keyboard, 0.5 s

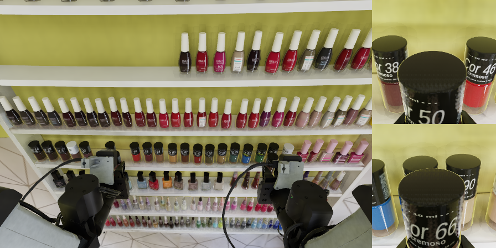R 222 463 366, 3 17 98, 100 0 -3, 27. L -198 458 379, 2 18 98, 100 0 -2, 28. Camera 505, -1 63 77, 100 1 0

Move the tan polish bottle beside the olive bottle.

R> x10 L> d3 f4 w25 x11
